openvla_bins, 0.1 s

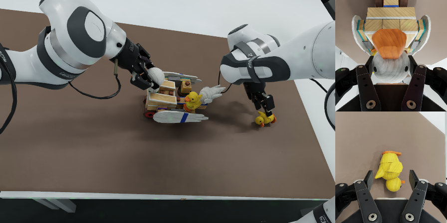R 379 -2 864, 45 77 46, 22 40 -89, 66. L -38 -103 685, 58 39 71, -6 -86 51, 63. Camera 714, 16 -52 -84

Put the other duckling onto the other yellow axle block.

128 128 129 129 128 128 192 128 128 128 128 128 128 65
